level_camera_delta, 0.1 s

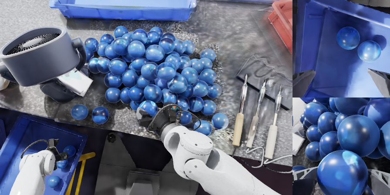R 9 657 147, -41 67 62, 89 45 10, 66. L -454 983 9, -20 96 18, -2 18 -98, 78. Camera 765, 0 96 29, 100 0 0

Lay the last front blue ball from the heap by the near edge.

R496496496500500501480 L500500500500500500501
